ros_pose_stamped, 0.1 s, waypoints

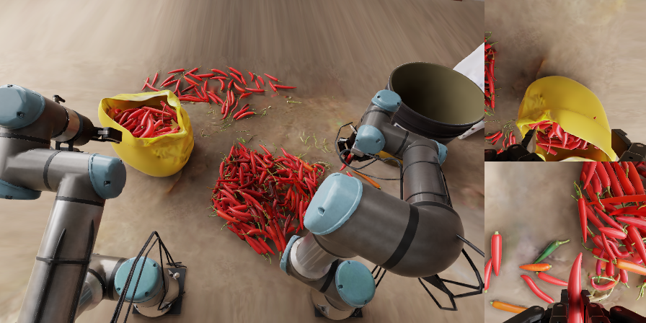R 445 -383 181, 2 3 -100, 50 86 3, 16. L 321 417 422, 48 0 -88, 0 100 0, 87. Camera -157 36 1031, 56 -2 -83, 1 -100 3
right_pose: {position: {x: 0.4449, y: -0.3832, z: 0.1810}, orientation: {x: 0.260, y: 0.965, z: 0.015, w: 0.005}}
right_gripper: {position: 0.0164}
left_pose: {position: {x: 0.3212, y: 0.4171, z: 0.4221}, orientation: {x: -0.002, y: 0.969, z: 0.000, w: 0.247}}
left_gripper: {position: 0.0871}

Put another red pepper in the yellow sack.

right_pose: {position: {x: 0.4716, y: -0.2652, z: 0.2057}, orientation: {x: 0.246, y: 0.969, z: 0.026, w: 0.014}}
right_gripper: {position: 0.0161}
left_pose: {position: {x: 0.3203, y: 0.4171, z: 0.4215}, orientation: {x: -0.002, y: 0.969, z: 0.000, w: 0.247}}
